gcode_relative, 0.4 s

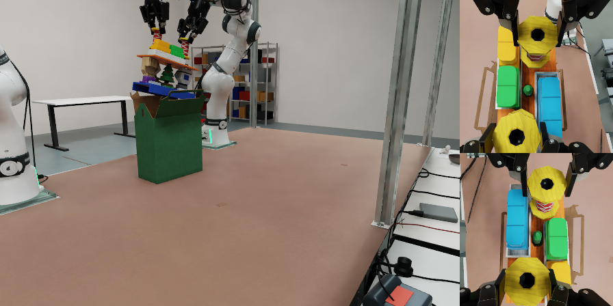R 181 -45 547, -1 16 -99, 100 -9 -2, 49. L 211 65 521, -8 -49 -87, -100 8 5, 52. Camera 1120 -907 397, -57 79 -24, 81 58 0

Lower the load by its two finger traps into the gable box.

T1 G91 G1 X-3.4 Y-1.2 Z-24.5 A1.0 B-0.5 C-0.6 S8.9
T2 G91 G1 X-1.7 Y-1.3 Z-22.6 A1.1 B-0.9 C-0.6 S12.1
